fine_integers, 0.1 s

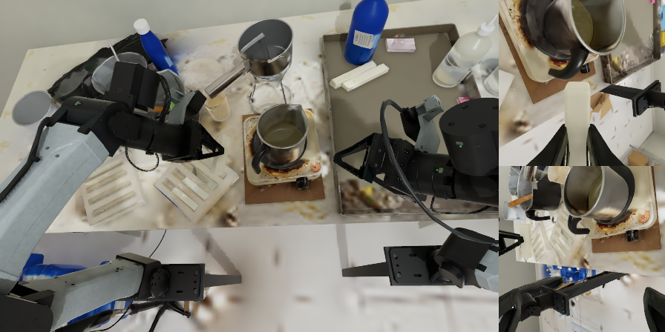R 157 -128 286, 44 62 -65, -9 -69 -72, 98. L 241 132 241, 8 -63 -77, -25 -76 60, 17. Camera -8 8 727, 39 10 -92, -5 -99 -14
15708,-12784,28640,-23026,3274,-4939,9776,24080,13166,24097,24468,-2748,2099,1722

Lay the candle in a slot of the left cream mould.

15402,-12963,27785,-23423,3159,-4624,9793,23931,15825,22990,24554,-4233,1673,296
